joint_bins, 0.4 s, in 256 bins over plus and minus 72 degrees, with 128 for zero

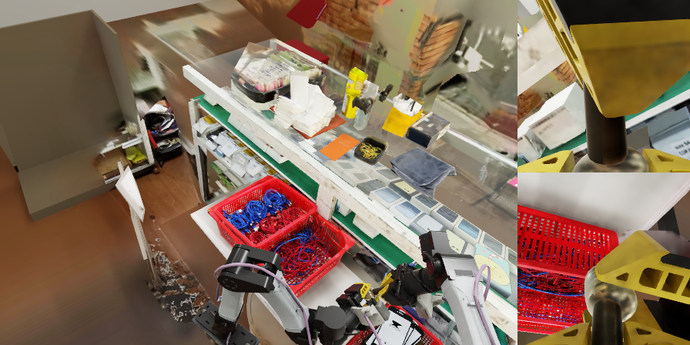R joints 33 100 104 -79 -31 115, 258 -38 260, -9 55 -83, -98 -20 -3, 15. L joints -73 98 38 66 -63 41, 253 -10 226, 99 -16 4, -11 -81 -58, 33. Camera -323 -65 1126, 58 44 -68, 60 -80 0

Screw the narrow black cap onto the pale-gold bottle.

128 128 128 128 128 128 87 128 128 128 127 127 128 0
